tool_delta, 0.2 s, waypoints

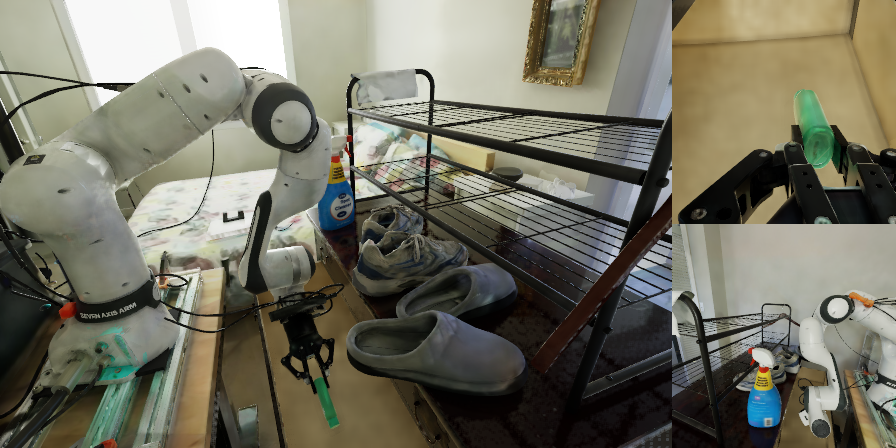R -83 637 518, 34 49 -80, -94 9 -34, 27. Camera 427, -3 42 91, 100 7 0

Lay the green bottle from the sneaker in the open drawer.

R469504525500506500473
